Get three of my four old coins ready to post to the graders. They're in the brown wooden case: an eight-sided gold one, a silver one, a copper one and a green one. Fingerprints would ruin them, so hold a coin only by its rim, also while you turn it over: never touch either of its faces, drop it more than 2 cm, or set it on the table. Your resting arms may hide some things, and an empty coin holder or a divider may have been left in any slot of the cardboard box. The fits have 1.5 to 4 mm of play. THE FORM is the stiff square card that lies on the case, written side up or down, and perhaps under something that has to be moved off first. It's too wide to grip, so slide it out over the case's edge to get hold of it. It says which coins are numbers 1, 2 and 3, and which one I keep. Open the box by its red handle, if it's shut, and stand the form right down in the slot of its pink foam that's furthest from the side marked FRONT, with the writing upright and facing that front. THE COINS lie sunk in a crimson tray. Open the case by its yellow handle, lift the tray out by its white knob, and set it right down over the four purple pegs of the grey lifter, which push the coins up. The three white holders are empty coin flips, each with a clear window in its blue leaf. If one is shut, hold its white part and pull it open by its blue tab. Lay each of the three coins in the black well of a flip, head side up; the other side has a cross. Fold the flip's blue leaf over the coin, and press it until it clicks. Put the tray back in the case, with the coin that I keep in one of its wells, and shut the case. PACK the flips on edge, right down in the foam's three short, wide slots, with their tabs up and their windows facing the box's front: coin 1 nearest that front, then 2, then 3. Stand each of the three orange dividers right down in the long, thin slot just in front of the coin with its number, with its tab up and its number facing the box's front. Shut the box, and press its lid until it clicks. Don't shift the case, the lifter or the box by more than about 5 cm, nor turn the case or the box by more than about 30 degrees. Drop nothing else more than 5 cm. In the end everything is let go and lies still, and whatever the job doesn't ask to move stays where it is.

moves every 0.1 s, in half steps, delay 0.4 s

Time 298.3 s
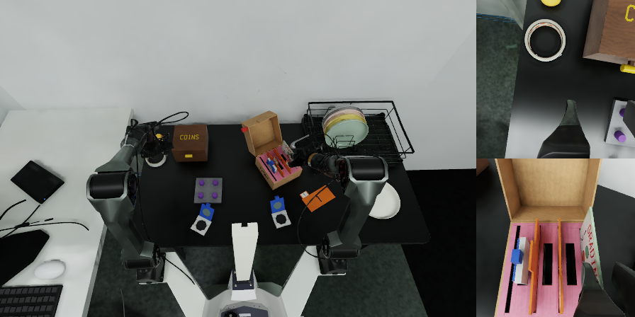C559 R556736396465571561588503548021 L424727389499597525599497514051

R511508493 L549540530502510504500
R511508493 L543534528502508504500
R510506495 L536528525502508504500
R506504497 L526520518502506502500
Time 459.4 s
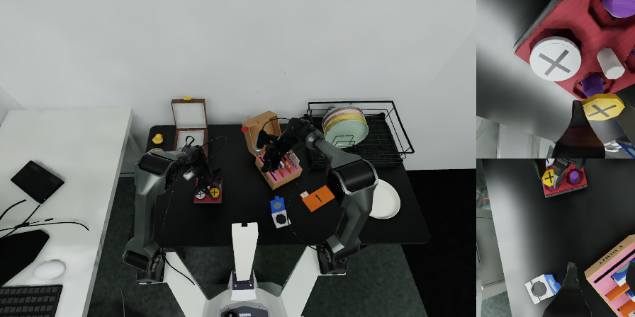C559 R520717370456590492527522594050 L475757360529591471572499569039

R484458453468538523500 L517434488541526484500
R484458453466538521500 L517434488541526484500
R484458453466536521500 L517432488541528484500
R484456453464536523500 L519432488541528484500
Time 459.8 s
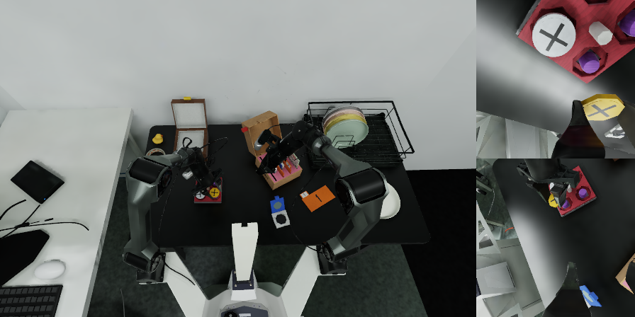C559 R517709363444582491543539581050 L476748356531593481579485559039

R484456455464534523500 L519432486541526484500
R484456457462534524500 L519432488541526484500
R486456457462532524500 L519432488541526484500
R488454457462532526500 L519432488541526482500
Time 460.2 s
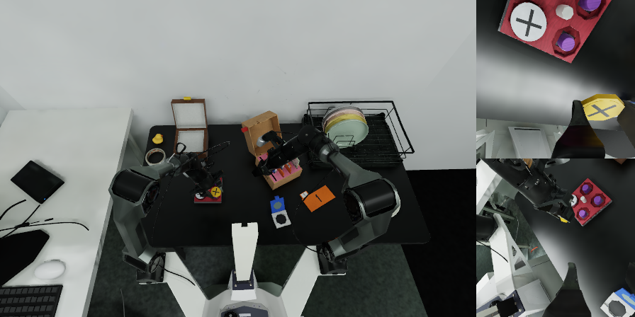C559 R513701356432573491553557563050 L479738352538592495585467541039

R488454457462530526500 L519430488543526482500
R488454459460528526500 L519430488543526482500
R488454461458526526500 L519428486543526484500
R490454461458526526500 L519428486541526484500
